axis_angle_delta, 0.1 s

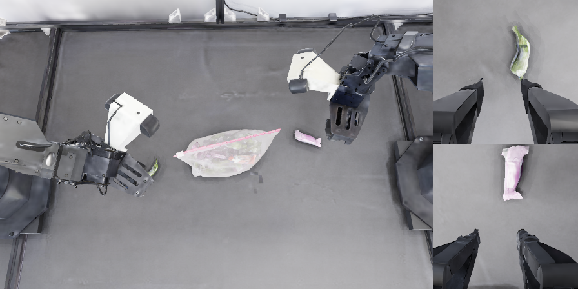R 100 -218 90, -16 4 -99, 94 -31 -17, 30. L 33 183 72, 22 -11 -97, -56 -82 -3, 30. Camera -117 5 680, 30 1 -95, -1 -100 -2

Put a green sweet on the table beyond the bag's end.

right position: 0.0 0.0 0.0; rotation: -0.52 0.56 0.65 0.1; gripper: 3.0
left position: -0.3 0.5 2.1; rotation: -0.93 0.26 -0.27 0.9
